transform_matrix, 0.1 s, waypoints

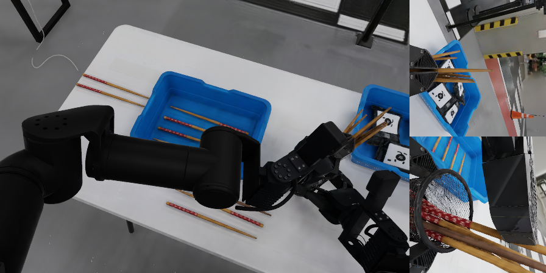R 515 -55 94, 64 66 -41, 55 -75 -36, 86. L 547 -103 202, 78 -51 -35, -56 -83 -5, 6. Camera 136 43 835, 42 18 -89, 40 -92 0
right matrix: 0.544 0.548 0.636 0.515 -0.006 -0.755 0.656 -0.055 0.839 -0.361 -0.407 0.094; gripper: 0.086
left matrix: 0.262 -0.562 0.785 0.547 -0.236 -0.826 -0.512 -0.103 0.936 -0.051 -0.349 0.202; gripper: 0.006

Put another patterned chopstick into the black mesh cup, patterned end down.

right matrix: 0.532 0.550 0.644 0.516 -0.004 -0.759 0.652 -0.055 0.847 -0.349 -0.402 0.094; gripper: 0.045
left matrix: 0.275 -0.558 0.783 0.540 -0.230 -0.829 -0.510 -0.097 0.933 -0.039 -0.356 0.182; gripper: 0.000
